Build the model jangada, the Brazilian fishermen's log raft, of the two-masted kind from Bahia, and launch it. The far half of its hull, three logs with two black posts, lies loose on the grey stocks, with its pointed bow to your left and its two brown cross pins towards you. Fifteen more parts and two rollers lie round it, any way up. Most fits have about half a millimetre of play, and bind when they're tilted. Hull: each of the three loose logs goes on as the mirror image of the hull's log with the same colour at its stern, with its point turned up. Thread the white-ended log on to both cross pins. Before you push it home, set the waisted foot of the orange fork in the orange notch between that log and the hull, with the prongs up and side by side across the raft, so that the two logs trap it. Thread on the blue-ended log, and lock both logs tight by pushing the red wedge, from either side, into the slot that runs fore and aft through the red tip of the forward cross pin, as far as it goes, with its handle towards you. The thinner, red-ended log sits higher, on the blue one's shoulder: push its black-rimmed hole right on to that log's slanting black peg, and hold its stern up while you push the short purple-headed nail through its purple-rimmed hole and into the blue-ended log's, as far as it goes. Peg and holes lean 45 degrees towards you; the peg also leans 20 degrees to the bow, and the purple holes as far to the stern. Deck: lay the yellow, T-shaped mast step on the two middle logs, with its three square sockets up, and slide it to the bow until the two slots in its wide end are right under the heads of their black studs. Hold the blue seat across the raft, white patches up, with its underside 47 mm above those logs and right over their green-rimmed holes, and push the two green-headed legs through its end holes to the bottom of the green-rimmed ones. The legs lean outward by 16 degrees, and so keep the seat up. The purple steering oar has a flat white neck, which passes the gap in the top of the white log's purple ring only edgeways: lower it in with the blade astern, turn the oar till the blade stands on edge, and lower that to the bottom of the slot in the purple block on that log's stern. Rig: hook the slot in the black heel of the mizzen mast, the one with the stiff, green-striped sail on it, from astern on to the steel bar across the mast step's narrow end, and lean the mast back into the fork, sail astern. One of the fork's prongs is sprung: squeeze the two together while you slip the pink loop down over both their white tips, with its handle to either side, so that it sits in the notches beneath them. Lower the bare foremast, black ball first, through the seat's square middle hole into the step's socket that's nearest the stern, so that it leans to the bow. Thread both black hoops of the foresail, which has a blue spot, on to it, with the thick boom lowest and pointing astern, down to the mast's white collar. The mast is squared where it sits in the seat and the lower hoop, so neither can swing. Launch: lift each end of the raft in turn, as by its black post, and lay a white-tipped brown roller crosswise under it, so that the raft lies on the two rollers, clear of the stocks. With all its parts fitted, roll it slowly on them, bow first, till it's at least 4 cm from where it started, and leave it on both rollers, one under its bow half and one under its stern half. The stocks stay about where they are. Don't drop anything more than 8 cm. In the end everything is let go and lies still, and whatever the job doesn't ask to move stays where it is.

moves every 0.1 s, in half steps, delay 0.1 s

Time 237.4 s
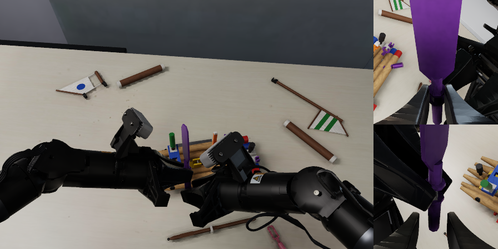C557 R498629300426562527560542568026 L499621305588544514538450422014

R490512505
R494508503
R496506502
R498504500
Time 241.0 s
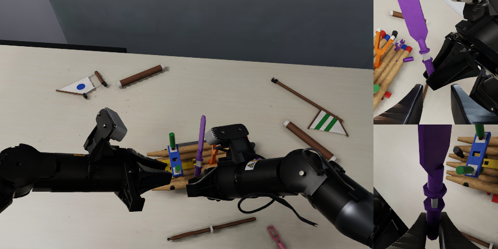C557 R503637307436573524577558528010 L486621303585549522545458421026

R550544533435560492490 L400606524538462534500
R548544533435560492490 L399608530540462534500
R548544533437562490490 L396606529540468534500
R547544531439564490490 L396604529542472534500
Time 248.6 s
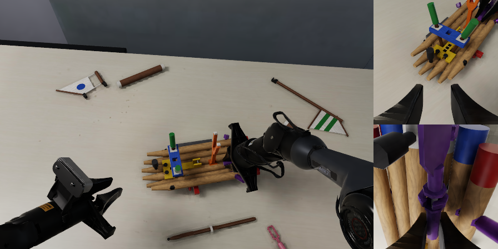C557 R525673334469591527521534408010 L460646308558555561572501431026

R499488506527498505490
R498494504518498502490
R500500502510498501490
R500502502
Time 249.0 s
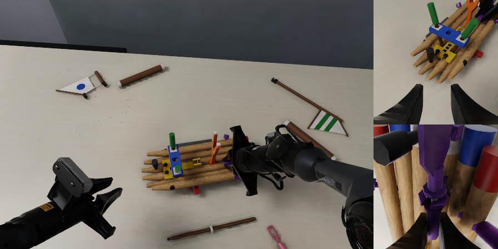C557 R525673335466587535520543412010 L460646308558555561572501431026

hold
hold
hold
hold
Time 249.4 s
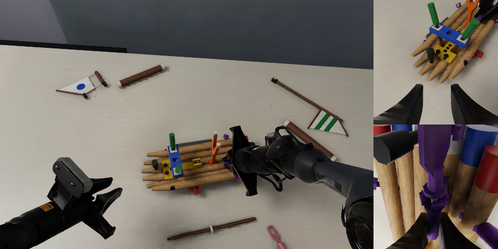C557 R525673335466587536521544413010 L460646308558555561572501431026

R500500496495500507490
R501502492491500513490
R501500494492500517490
R500498496494500519490
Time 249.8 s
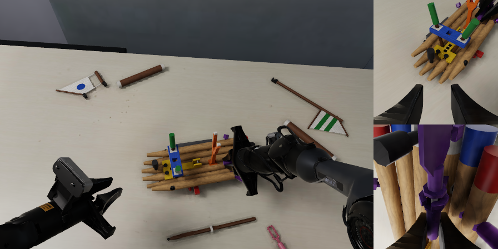C557 R525673335462586535519544412010 L460646308558555561572501431026

R500498496494500519490
R499496494494500519490
R497496494494500521490
R497496494494500521490
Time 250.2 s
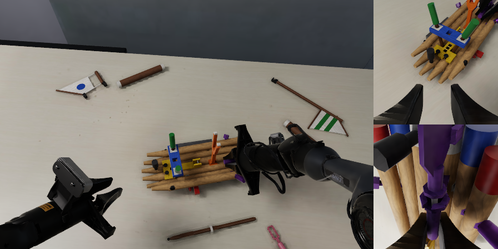C557 R525672335456583534516545412010 L460646308558555561572501431026

R498496496494500521490
R498496496494500521490
R498496496494500521490
R498496496494500519490
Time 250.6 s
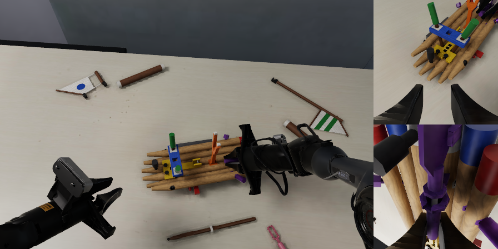C557 R525671335448579533511544411010 L460646308558555561572501431026

R498498496495500513490
R498498498497500506490
hold
hold
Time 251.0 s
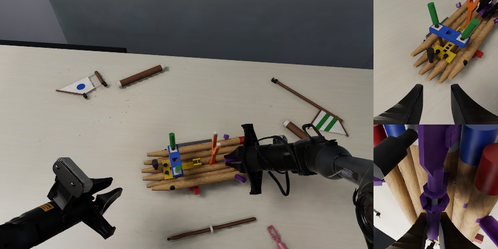C557 R525670335444576532508544411010 L460646308558555561572501431026

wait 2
R498500498498500502515
R498500498498500502515
R498500500500500502512
hold
R500496502
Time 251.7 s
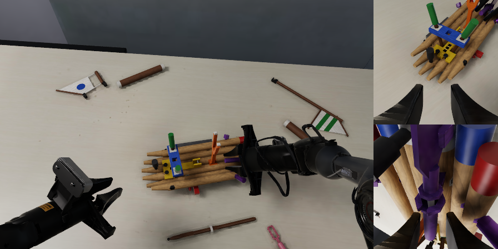C557 R525671334443576531508543410024 L460646308558555561572501431026

hold
hold
hold
hold
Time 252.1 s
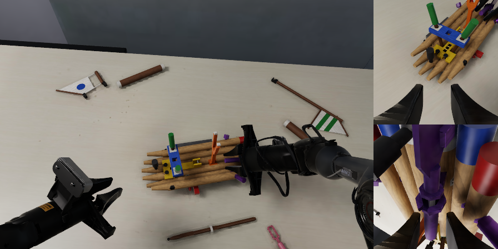C557 R524671335443576531508543410024 L460646308558555561572501431026

hold
R504490500
R508482495
R532454481
R555430464
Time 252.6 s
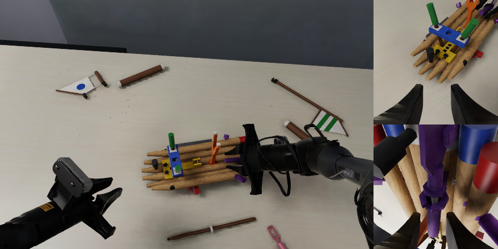C557 R526668334443575533507544410024 L460646308558555561572501431026

R590442497486514501500
R612468537474530505500
R626490576466542505500
R630504591466544505500
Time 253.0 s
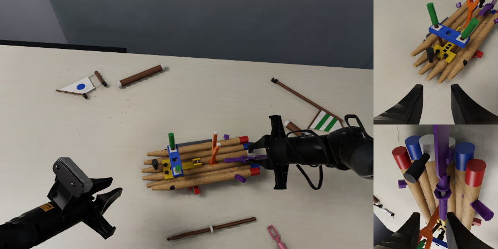C557 R540660336444576533497538407024 L460646308558555561572501431026

R628510596466544505505
R626512594468542503505
R624512594472542499500
R622512594474542497500
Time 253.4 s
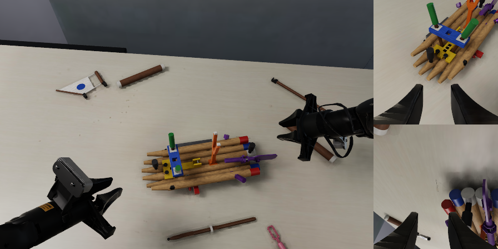C557 R562661353450580533473521406029 L460646308558555561572501431026

R622510596477542494500
R622510596481542492500
R624508596485544487500
R626508596486548485500
